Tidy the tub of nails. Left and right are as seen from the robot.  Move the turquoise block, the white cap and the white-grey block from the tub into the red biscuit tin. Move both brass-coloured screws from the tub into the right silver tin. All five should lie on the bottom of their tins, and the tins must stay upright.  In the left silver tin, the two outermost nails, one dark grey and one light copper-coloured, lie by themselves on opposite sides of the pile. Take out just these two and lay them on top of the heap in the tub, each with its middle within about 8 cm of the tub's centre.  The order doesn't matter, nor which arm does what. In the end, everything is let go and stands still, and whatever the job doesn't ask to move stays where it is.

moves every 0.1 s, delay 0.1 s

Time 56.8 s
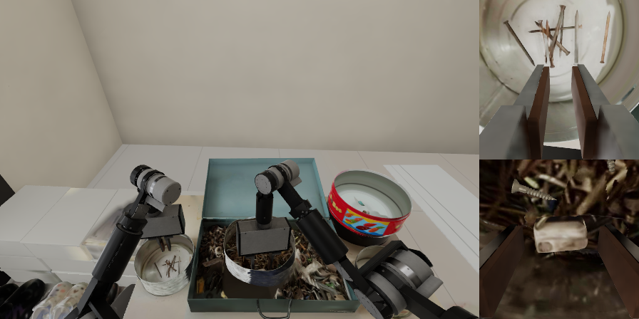C536 R513668340500598481599503514043e571631305 L439665357500600500599500513012e415644298 E500536

hold
R500503500
R500506500
R501507499
R501506499
R500503499
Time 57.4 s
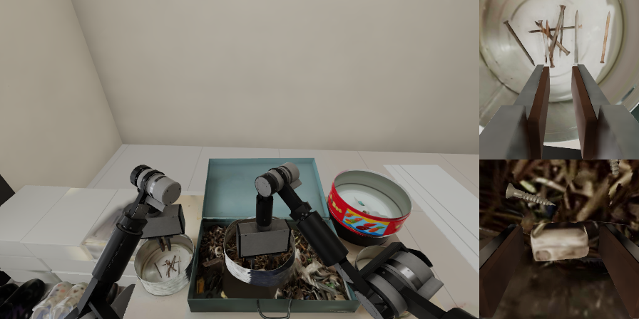C536 R513670340500598481599503514043e571632305 L439665357500600500599500513012e415644298 E500536

hold
R500500500500499501495
R500500500500499501495
R500500500500500500492
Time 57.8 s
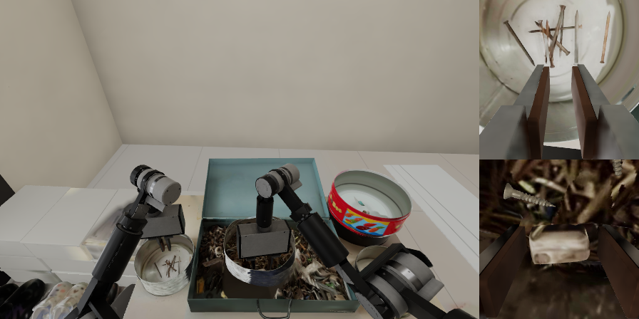C536 R514671340499598481599503515040e571632305 L439665357500600500599500513012e415644298 E500536

R500500500500500500492
R500500500500500500492
R500500500500500500492
R500500500500500500492
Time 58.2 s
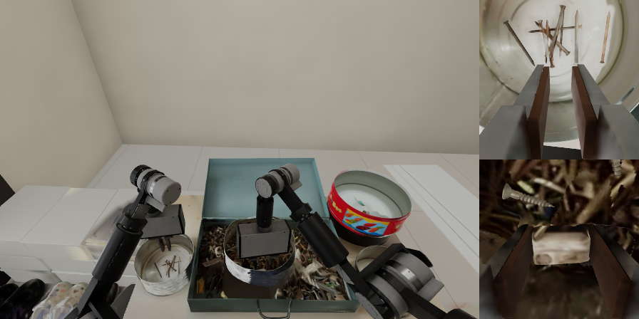C536 R514671340500598481599503515030e571632305 L439665357500600500599500513012e415644298 E500536

R500500500500500500495
R500499500500500500495
R500493502500500500506
R501487503
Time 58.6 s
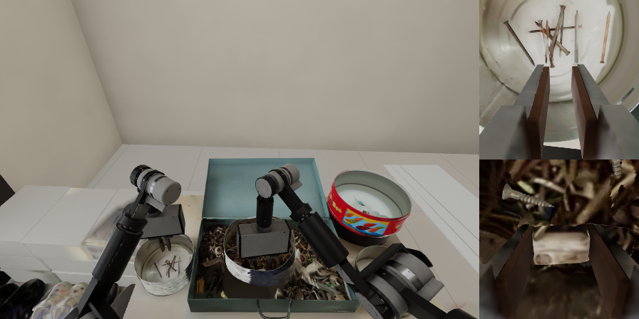C536 R514670340500598481599503515030e571632305 L439665357500600500599500513012e415644298 E500536

R505475507501502500500
R509465510502504500500
R516462514504508500500
R523461517505511500500
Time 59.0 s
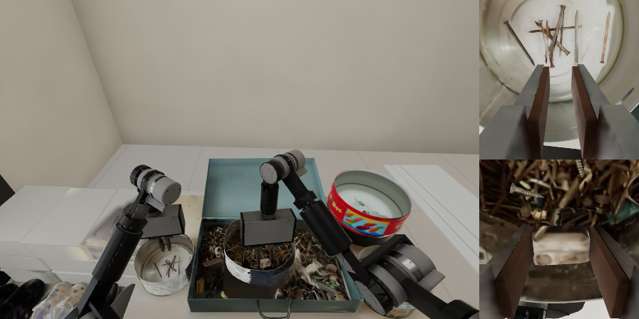C536 R517658343499598483600503510030e572627309 L439665357500600500599500513012e415644298 E500536

R525461517505511500500
R525461517506511500500
R524461517506511500500
R524462517505511500500
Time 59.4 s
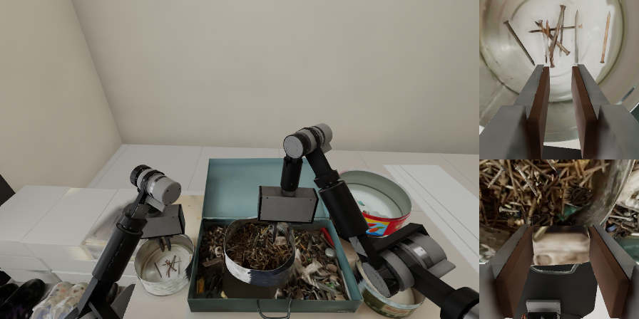C536 R528641350497600491600502493030e577622315 L439665357500600500599500513012e415644298 E500536

R514479509503506500500
R503495502
hold
hold
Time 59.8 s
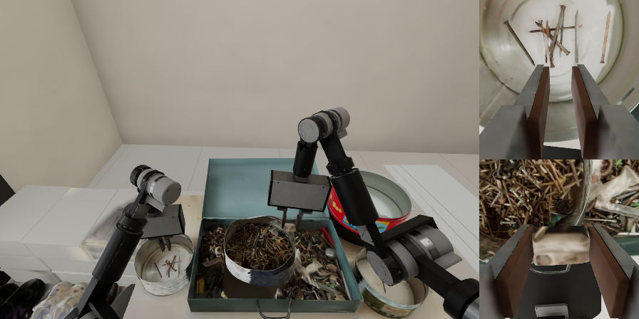C536 R533634353497600495599503485030e581618319 L439665357500600500599500513012e415644298 E500536

R512501519501504502500e509499503
R550506567505515504500e532496511
R606511611510526504500e558493516
R575507569506517502500e538495510
R602508564506518500500e544492508
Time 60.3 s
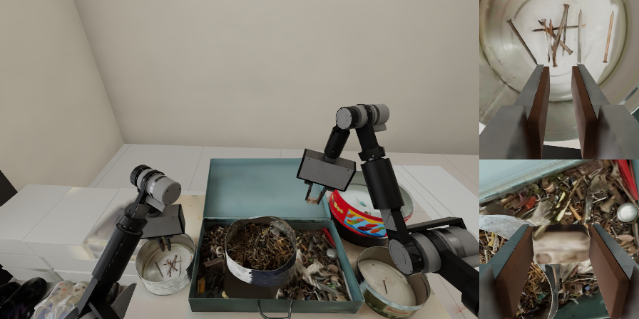C536 R560637383492600506592510463030e596617322 L440665358500600500599500513012e415644298 E500536

R671513589511526497500e569487509
R608507544506515498500e543491504
R589505522504511497500e534493501
R594506522504511496500e534491500
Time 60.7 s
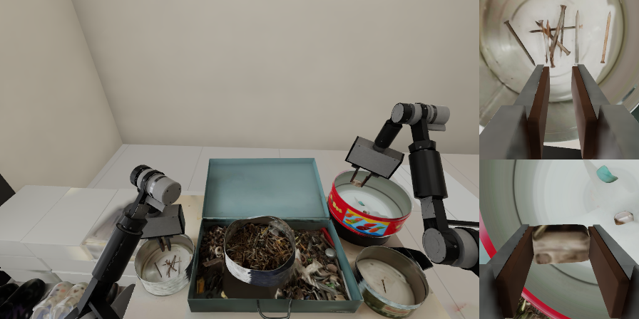C536 R611641408499598519580512441030e614614324 L439665357500600500599500513012e415644298 E500536

R544501507501505498500e517495500
R506500501
hold
hold
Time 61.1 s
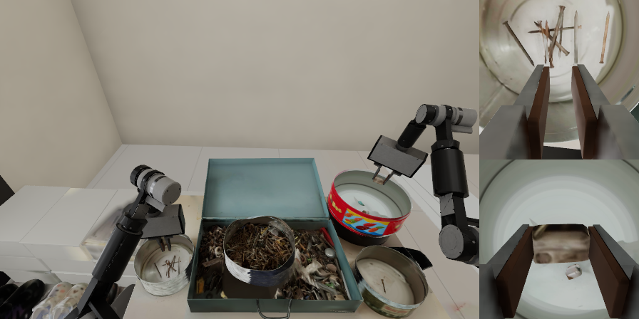C536 R628642411503598520576511436030e621612324 L439665357500600500599500513012e415644298 E500536

hold
R502506502499501501500e498499500
R506524508497502501500e494497502
R506545511495502501500e489496503
R500556507494500501500e486496503
R494552502494498501500e487496502
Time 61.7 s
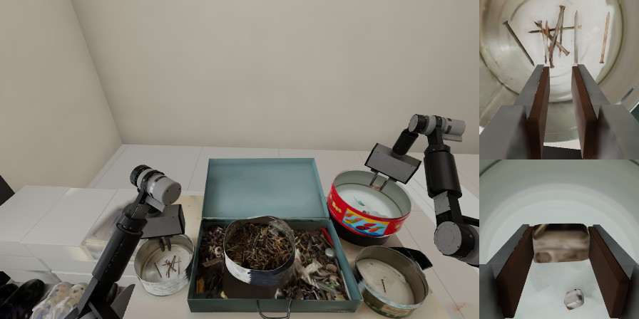C536 R631656415503599515574508433030e618610325 L439665357500600500599500513012e415644298 E500536

R491535499495497501500e492496502
R496513500e497498501
R499501500
hold
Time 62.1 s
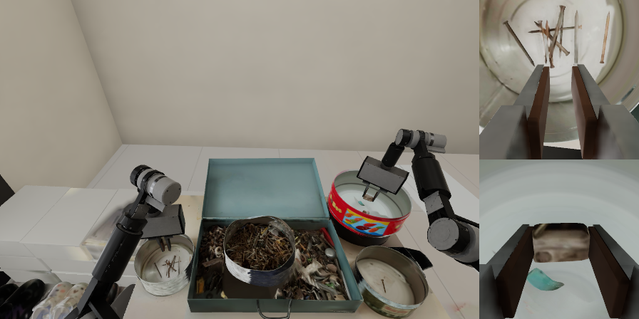C536 R629669415501599510576506435030e615609326 L439665357500600500599500513012e415644298 E500536

hold
hold
R499500501501500500514
R499500501501500500509
R499494500
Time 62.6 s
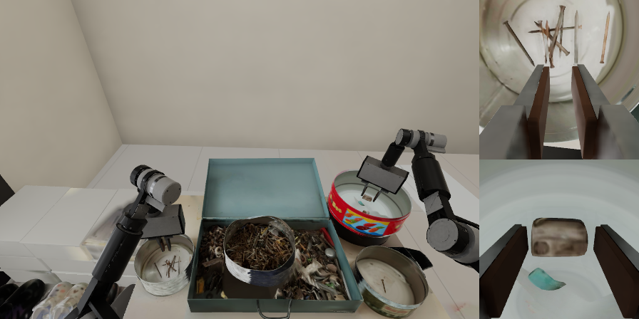C536 R629669415501599511576506435039e615609326 L439665357500600500599500513012e415644298 E500536

R500488499
R499476498500500500492
R497466497500500500495
R488463493500497499492
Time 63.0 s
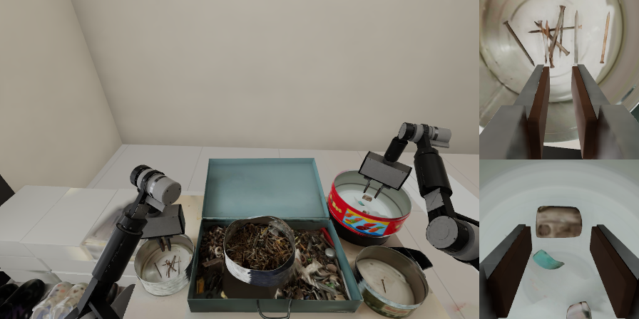C536 R628661414501600510576506435034e614608326 L439665357500600500599500513012e415644298 E500536

R479464489500493499495
R472468487500490500492
R468471486499489500492
R467473486499489499492
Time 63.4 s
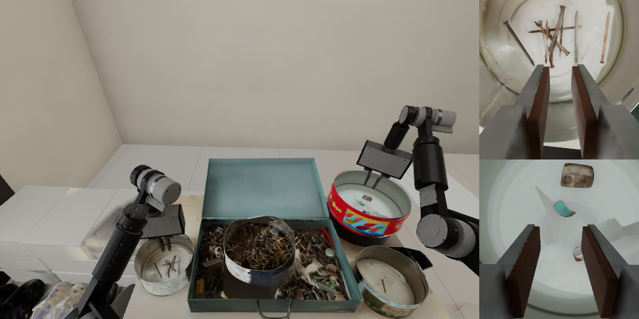C536 R618646409500600508583504444023e608607327 L439665357500600500599500513012e415644298 E500536

R467473485499489499492
R481485492499494500493
R496496500500499500495
hold
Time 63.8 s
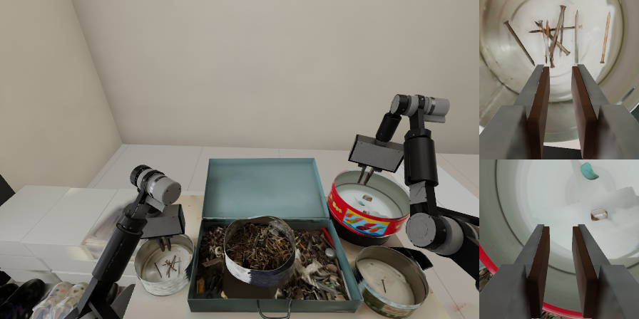C536 R608638404500600506589503455012e602606328 L439665357500600500599500513012e415644298 E500536

hold
hold
R490500500501499500500e496502499
R464502498501497500500e486505497
R432506494501495500500e474508494
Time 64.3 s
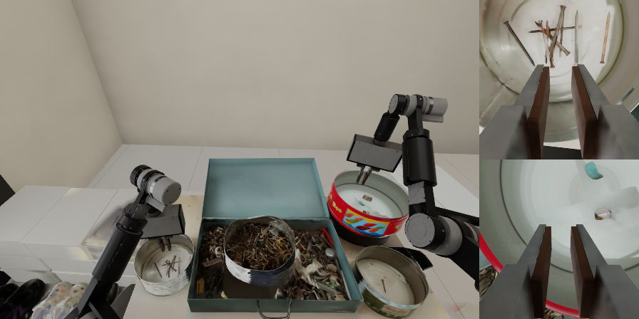C536 R604638404500600507590503456011e600607327 L439665357500600500599500513012e415644298 E500536

R404509485501492500500e464511491
R385512471500490500500e457512487
R376514456499489500500e453512484
R376516441498488500500e453511481
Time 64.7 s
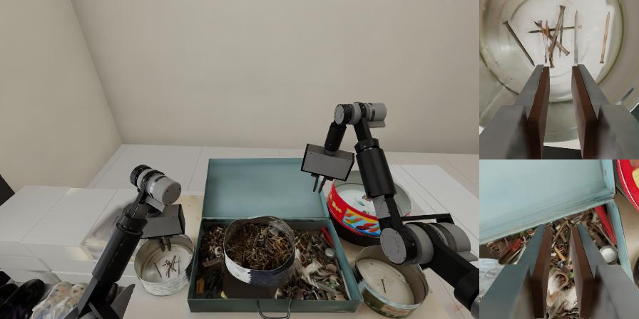C536 R559642395499600507594504467011e585612323 L439665357500600500599500513012e415644298 E500536

R385517430497487499500e455510479
R402516426497488498500e459508479
R422514430497490499500e466506480
R445511443497493499500e475505484
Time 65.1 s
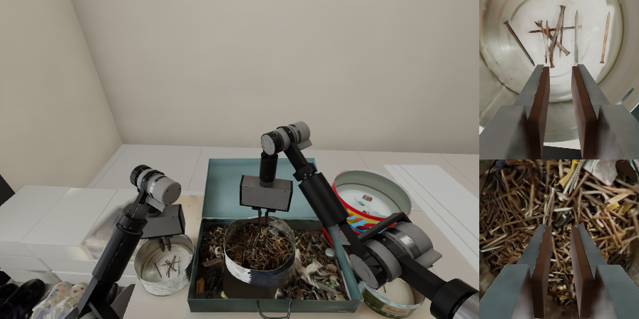C536 R512649366499600502599501484011e567616315 L439665357500600500599500513012e415644298 E500536

R470507465498496499500e486502491
R490502487e495501497
R499500498
hold
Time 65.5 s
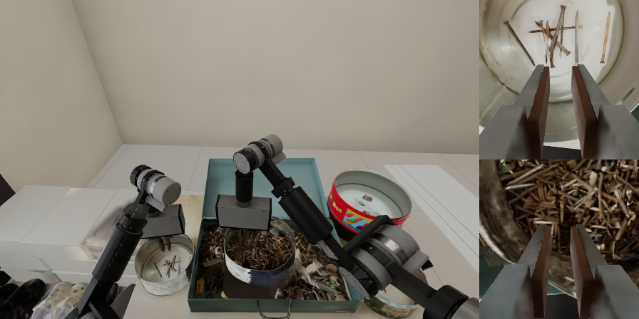C536 R501652353500600500599500489011e561617311 L439665357500600500599500513012e415644298 E500536

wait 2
R500517503500495500500e503506498
R501549509500487500500e510517494
R504554508500486500500e511519493
R504526502500494499500e506509496
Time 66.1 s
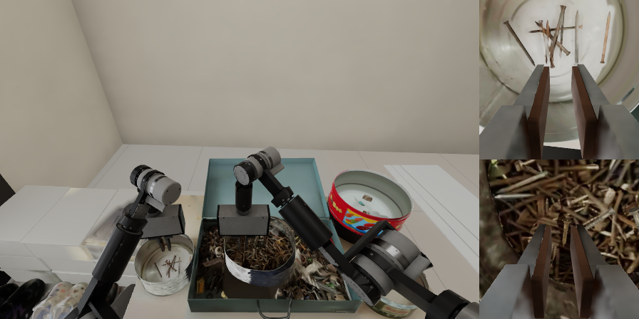C536 R500665356499600500600501502011e563621310 L439665357500600500599500513012e415644298 E500536

R502505500
hold
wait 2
R499503500
R499506501
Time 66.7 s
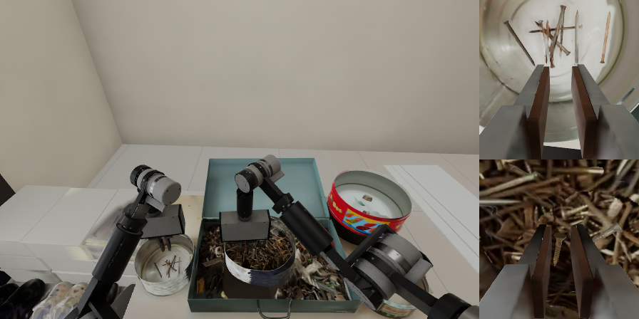C536 R501669356500600500600500505011e564623309 L439665357500600500599500513012e415644298 E500536

R500507501
R500506500
R500503499
hold
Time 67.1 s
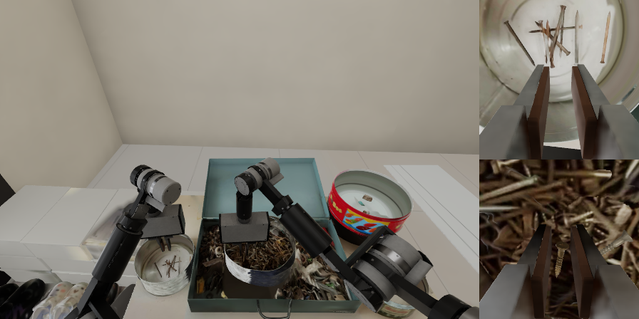C536 R501671356500600500600500505011e564624308 L439665357500600500599500513012e415644298 E500536

R501500500499500500495
R501500500499500500495
R500500500500499500495
R500500500500499500495
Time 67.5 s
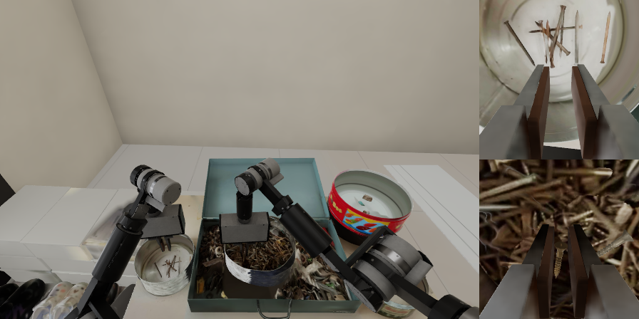C536 R501672356500600500600500505008e564624308 L439665357500600500599500513012e415644298 E500536

R500500500500500500495
R500494500500500500506
R500487500
R506476500
